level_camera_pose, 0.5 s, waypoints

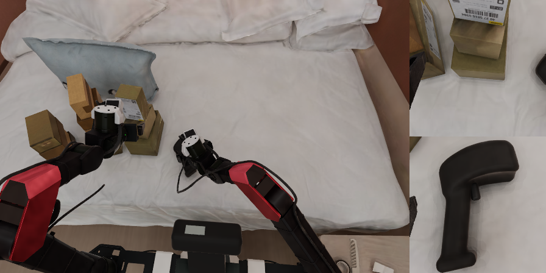R -68 787 434, -32 61 73, 91 -3 42, 101. L -265 625 429, -2 61 79, 100 4 -1, 99. Camera 919, -2 85 52, 100 2 0
R483697358468561573591497542101 L434656357498561579600504499099

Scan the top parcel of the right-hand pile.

R483697359468561573591497542101 L431647370510549587599502488101
